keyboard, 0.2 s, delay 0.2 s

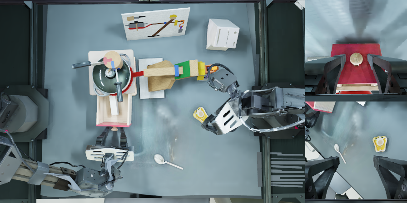R 180 659 -21, -42 89 -18, 73 45 51, 60. L -122 796 -65, 0 77 64, -100 -1 2, 40. Camera 848, 1 100 5, 100 -1 0

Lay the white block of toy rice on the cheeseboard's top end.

L> r6 s6 z2
